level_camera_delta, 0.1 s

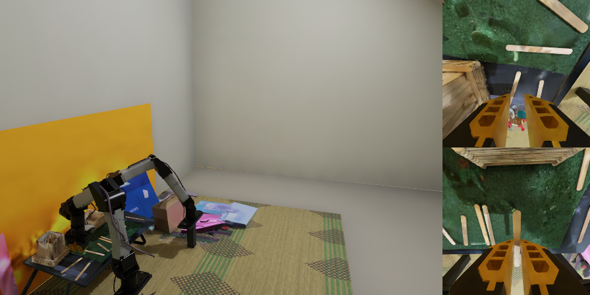R -563 773 1427, -10 99 8, 30 -5 95, 8. L -655 789 1197, -13 99 6, 98 13 -12, 20. Camera 855, 0 25 97, 100 0 0

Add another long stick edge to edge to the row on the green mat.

R487496463498501502496 L489504478499523500500
